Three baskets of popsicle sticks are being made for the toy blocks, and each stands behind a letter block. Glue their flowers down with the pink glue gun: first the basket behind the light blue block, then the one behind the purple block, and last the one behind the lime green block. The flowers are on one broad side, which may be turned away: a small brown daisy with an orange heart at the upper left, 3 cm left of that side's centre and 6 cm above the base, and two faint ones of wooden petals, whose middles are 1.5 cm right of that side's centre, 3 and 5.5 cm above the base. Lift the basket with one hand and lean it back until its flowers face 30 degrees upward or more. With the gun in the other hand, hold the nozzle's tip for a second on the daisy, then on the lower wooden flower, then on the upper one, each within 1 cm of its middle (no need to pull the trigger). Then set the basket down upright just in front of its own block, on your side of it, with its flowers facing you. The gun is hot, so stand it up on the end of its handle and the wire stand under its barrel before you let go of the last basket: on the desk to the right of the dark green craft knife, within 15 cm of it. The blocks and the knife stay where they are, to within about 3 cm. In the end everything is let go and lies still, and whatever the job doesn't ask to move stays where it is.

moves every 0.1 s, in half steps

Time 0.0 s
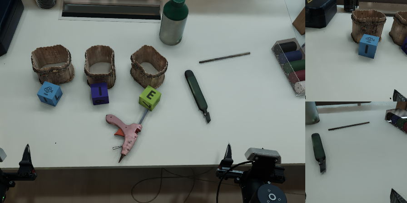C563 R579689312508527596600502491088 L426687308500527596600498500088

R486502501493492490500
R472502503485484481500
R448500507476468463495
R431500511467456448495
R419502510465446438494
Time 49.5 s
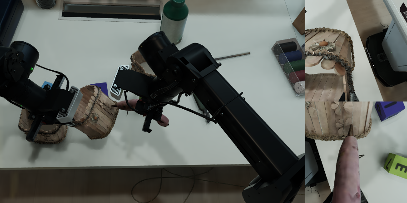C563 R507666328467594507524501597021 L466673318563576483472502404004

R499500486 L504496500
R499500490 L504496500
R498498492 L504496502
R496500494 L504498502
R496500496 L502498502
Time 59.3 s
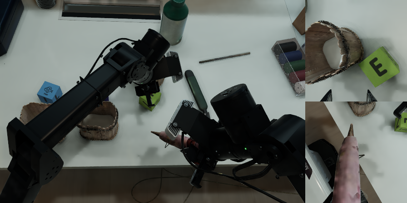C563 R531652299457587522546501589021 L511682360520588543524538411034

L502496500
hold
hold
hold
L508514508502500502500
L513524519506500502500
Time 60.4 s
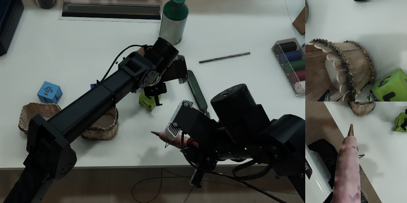C563 R531652299457587522546501589021 L517694368517585550524546414038

L507524522
L501514512500502500462
L500508508500502500462
L500506504500502500477
L500504506502500502495
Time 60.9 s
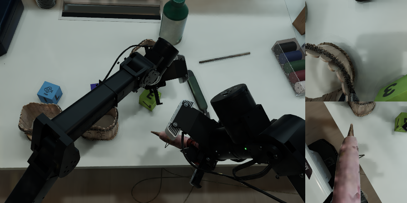C563 R531652299457587522546501589021 L518696370518584551523546415004

L502506504
L500504502
hold
hold
hold
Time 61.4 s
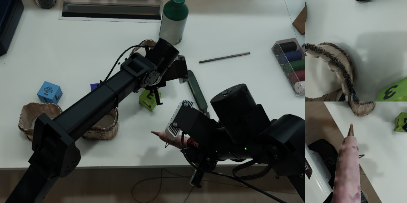C563 R531652299457587522546501589021 L518696370517584551523547415004

hold
L498486498502500498497
L496470494504500496497
L491438490510500491497
L491408488519500485497
L497398486515492477497
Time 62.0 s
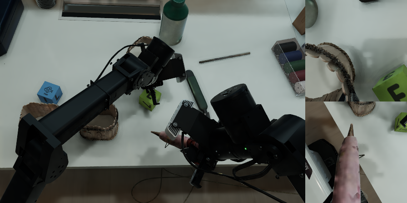C563 R531652299457587522546501589021 L515687367520581555526550417004

L501406482508484470497
L504442464482464459497
L508462452465450448497
L509474444451438443497
L509472442445430443497
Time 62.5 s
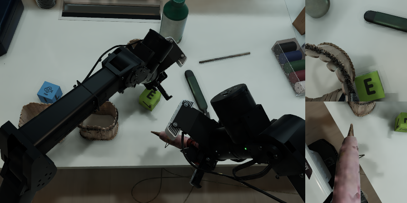C563 R531652299457587522546501589021 L516675359528582549566521427004

L509472440443424447497
L509480440440424451497
L507490438436422457497
L503492438434420461497
L491494437434418465497
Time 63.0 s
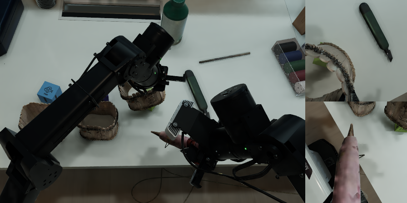C563 R531652299457587522546501589021 L518669346534589530594470482004

L483498439433418469497
L473496441435418473497
L467490440437416475497
R509500512500484498490 L465490442437416479497
R519500527500470498490 L467492444437418481497
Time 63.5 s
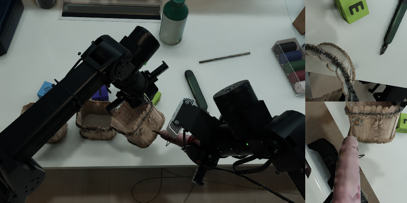C563 R532651301456588520543501590021 L511668334537592510574464557004

R522502533500458500490 L476494457449436487497
R523502529502454502490 L486494465460452490497
R511500513502468502490 L493496478476474495497
R502500498500484502490 L497496488488488497497
R496498492500492502490 L500496492494496498497
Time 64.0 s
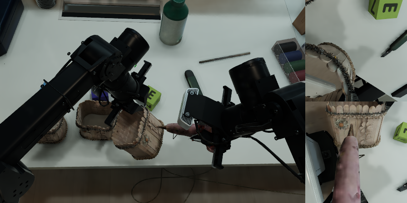C563 R536652307453587511523500597021 L508668329539592502553475581004

R496498494 L500496494
R498500496 L500496494
R498500496 L500496492
L500496494
L500496496
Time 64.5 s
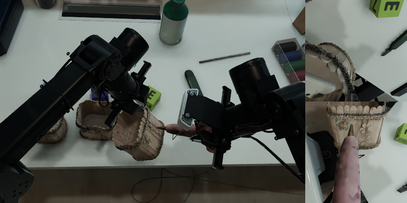C563 R535651307452587511522500598021 L508667329540592501553476582004

hold
hold
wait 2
R498508498496500498490
R494514496494498494490
R492526494493496490490
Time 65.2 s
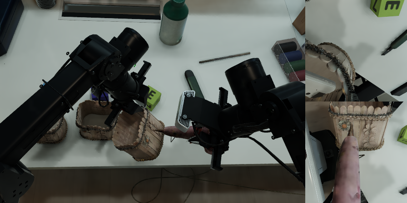C563 R534653306453588507520502598021 L508667329540592501553476582004

R492532494493496488490
R496532496493496488490
R496528498493496488490
R496522500495498490490
R494518500496500492490
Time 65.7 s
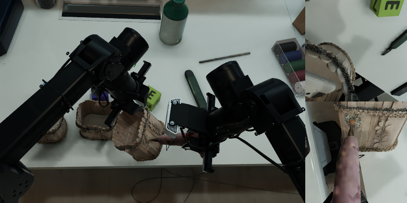C563 R532659304459591500515507599021 L508667329540592501553476582004

R494514502
R494512506
R494508508
R496506508
R500506506
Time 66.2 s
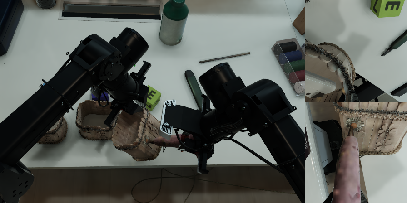C563 R530660304460592499515508599021 L508667329540592501553476582004

R502504506
R502504506
R502504506
R502504506
R502504506
R502502504
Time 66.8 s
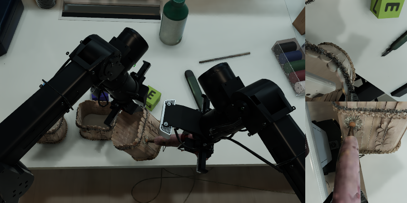C563 R530661304461592500516507598021 L507667329539592501553476582004

hold
hold
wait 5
R516486499
R532472498
R538480504
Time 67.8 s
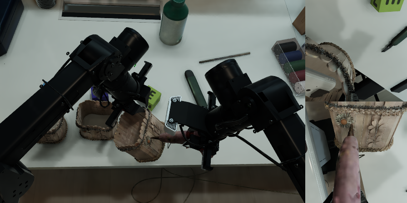C563 R534658306461592501518506598021 L509667328542591499553476582004

R534498508 L492504506504498504497
R525514515 L490504507504498506497
R521520523498494504490 L490504507504498504497
R515524525500494504490 L492502504
R509522522500496504490 L496502502
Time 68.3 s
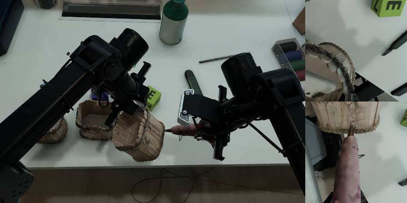C563 R541663312462593501518506598021 L508668328540592500552477582004

R499516512
R492512506500496504490
R488506499500496504490
R484504497498496504490
R484504495
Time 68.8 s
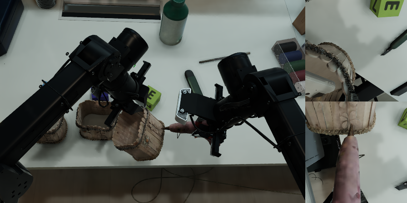C563 R539666315462593501517505598021 L508667329540591501552476582004

R484504493
R486500493
R488500493
R492498494
R494498494
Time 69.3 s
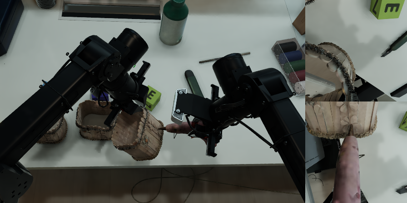C563 R538667315462592501517506598021 L507668329539592501552476582004

R494498494 L502498498
R494498494 L502498498
R494496494 L502498498
R496496492 L504498498
R496498492 L504498498
R496498494 L504498498
R496496494 L504498498
R496498496 L504498500
R496498496 L504498500
R498498498 L504498500
R498498498 L504498500
L504498500
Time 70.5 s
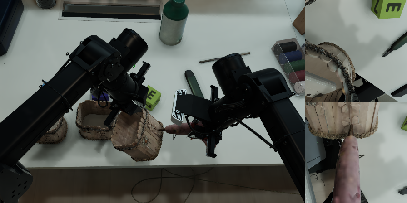C563 R537667314461592500517507598021 L507668328539592501553477582004

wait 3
R514484499
R528470495
R518468499
R502474502 L484506503500498508497
R488486507 L482508503499498510497
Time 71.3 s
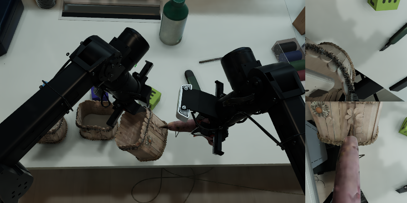C563 R537660313458591499514507599021 L509666328543590501552475581004

R484496509500502494490 L486508503500498508497
R490504509500504494490 L492510502
R496510510502506492490 L496508502
R497512512502506492490 L498506500
R499514512502504492490 L498504500
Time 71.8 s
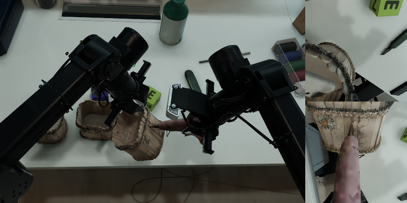C563 R532660313457590498514509599021 L508667329540592501552476582004

R503514512502504492490
R505512512502504492490
R507510512502504492490
R509510510504504492490 L504498498
R509508510504504492490 L506498498
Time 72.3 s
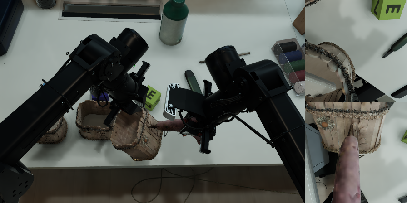C563 R532661314458591498515509599021 L507668329539592501553477582004

R511508511504504492490 L506496498
R511506511504504492490 L506496498
R509506510502502494490 L506496498
R506504506 L504496498
R504502504 L504496498
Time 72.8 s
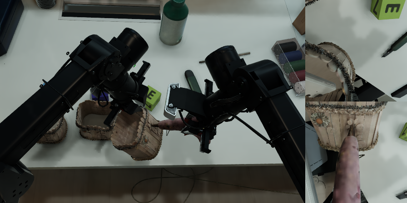C563 R533662315460592500516507598021 L507668329539592501553477582004

R502502502 L504496498
L502498498
L502498496
L502498496
L502498498
L502498498
L502498498
L502498498
L502498498
L502498498
hold
L502498498
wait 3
R514488499
R530476498
R540478502500506498490
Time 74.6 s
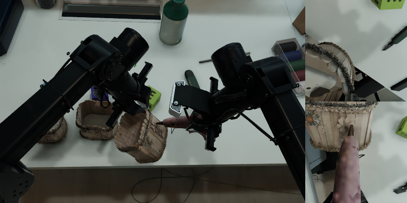C563 R536660316461592501517507598021 L510666327544590498553476582004

R542484504498512498490 L487506511508498508497
R551512529494532494490 L487518513515510515497
R557534553493550490490 L497526512521524517497
R562556573493566488490 L518540505533554524497
R562564581495574488490 L532552504543576530497
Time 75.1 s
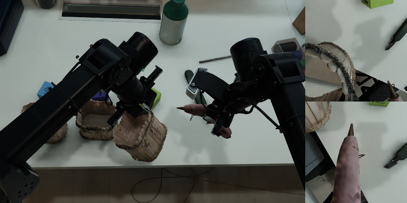C563 R550667327471595508550508586021 L512669327537593503571470564004

R562564587499578490490 L536560502548588534497
R562564589501580490490 L534558506548592536497
R564564589502580492490 L534556510548594538497
R564564587502580494490 L532558510546596540497
R562564585504580494490 L530560510542590540497
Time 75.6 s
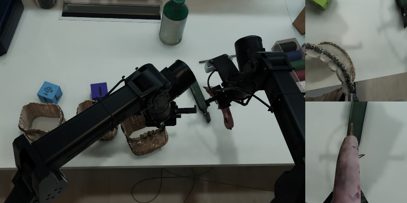C563 R565685346489598519591502541021 L523682325520597513598481489004

R558564583506578494490 L527560511538584538497
R545558562508558496490 L513558515529556529497
R530554544508540498490 L503554514519534519497
R515540523506522500490 L495538516513514513497
R505532510504510500490 L493520516510506508497
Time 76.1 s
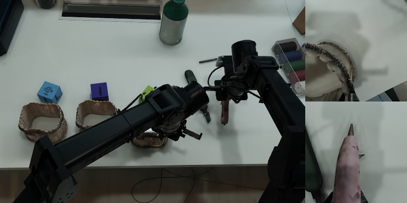C563 R572701357500597524600498507021 L527693325513597520589497455004

R502514504 L491510514508502506497
R502504504 L489508511506500506497
R502500500 L490506509506500506497
R502500498 L490506509506500506497
R504502496500502500533 L490506509506500506497
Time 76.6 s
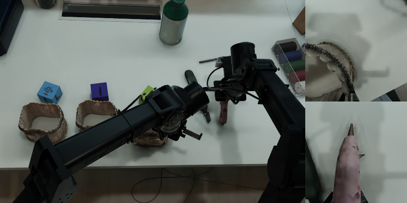C563 R572702358500597525600498506024 L527693325513597521589498454004

R502502496500500500533 L490506509504500506497
R502500496500500500526 L492504508
R502496498500500500506 L494504506
R502496496 L496504502
R500496496
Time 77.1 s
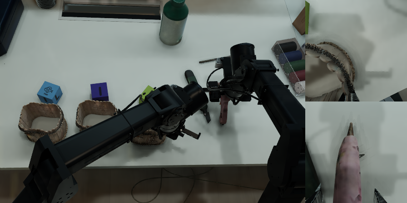C563 R572703357500597525600498506053 L526694326511597523589501454004

R500498496
R500498496
R500498496
hold
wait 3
R500484498
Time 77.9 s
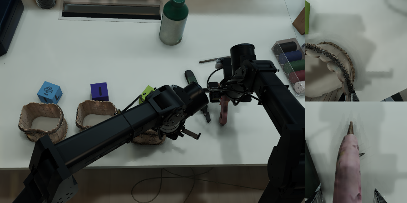C563 R572702357500597525600498506053 L526694326511597523589501454004

R500470494
R501446486 L500500500500500500523
R501428482 L500498500500500500523
R500424464 L500486498500500498516
R501430450 L498476496
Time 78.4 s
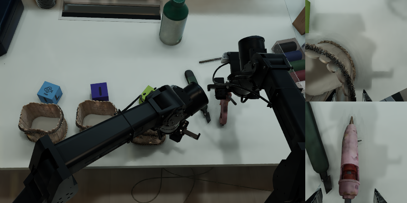C563 R573688352500597526600498506053 L526694326510597522589501454026

R500448452 L495450490
R502466460 L491428484502500496500
R501488478 L483414479511500487500
R500498492 L479410481517500477500
L484422493521498473500
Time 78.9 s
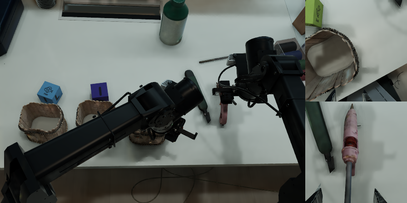C563 R573681345500597525600498506053 L522678322518594528588497453026

L492442502521498473500
L500470504513498485500
L506484506506500490500
L506492504
L504492502
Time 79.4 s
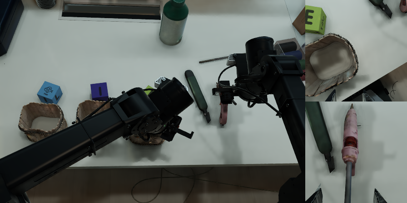C563 R573681345500597525600498506053 L521674322525591534588493454026

L504490502
L504488502
L504492502
L502496502
L502496500
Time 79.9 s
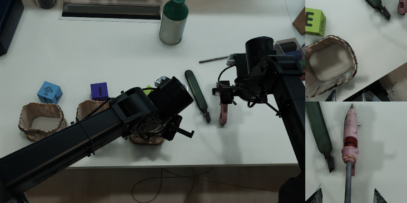C563 R573682345500597525600498506053 L521673322526590535588492454026

hold
hold
hold
hold
hold
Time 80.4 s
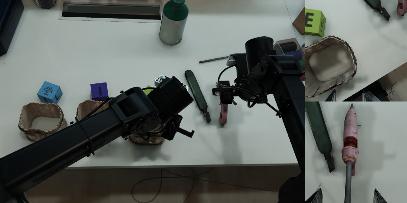C563 R573682345500597525600498506053 L521673322526590535588492453026

hold
hold
hold
hold
hold
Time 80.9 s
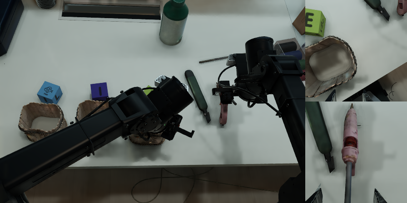C563 R573682345500597525600498506053 L521673322526590535588492453026

hold
hold
hold
hold
hold
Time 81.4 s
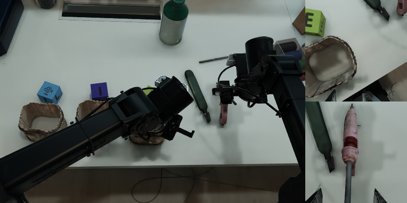C563 R573682345500597525600498506053 L521673322526590535588492453026

done
